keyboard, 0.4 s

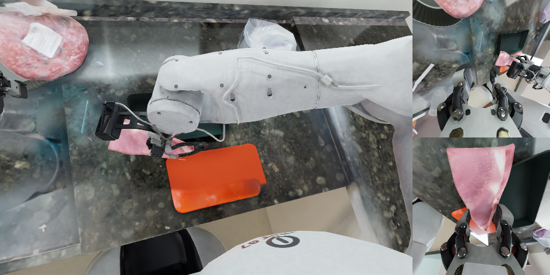R 82 629 210, 0 100 1, 15 -1 99, 56. L -190 527 236, 47 84 27, 83 -53 17, 37. Camera 710, 29 90 33, 95 -30 0

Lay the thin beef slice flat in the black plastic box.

R> d26 w36 q8 x6 L> x1
